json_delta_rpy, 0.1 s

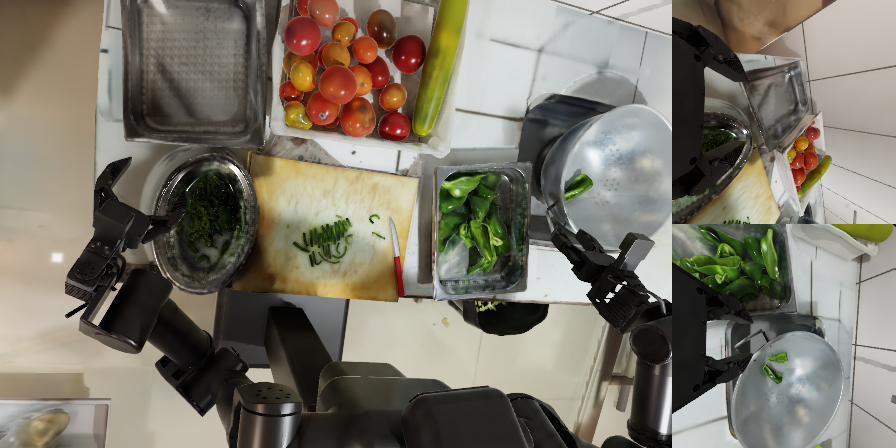R 353 -515 264, 49 -10 -86, -4 -100 9, 59. L 370 443 272, 75 -32 -59, -38 -92 2, 103. Camera 385 339 1195, -8 -26 -96, 14 -96 25

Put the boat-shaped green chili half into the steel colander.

{"right": {"position": {"x": -6.9, "y": 11.4, "z": -1.1}, "rotation": {"roll": 0.4, "pitch": -0.7, "yaw": 1.5}, "grip": 0.54}}
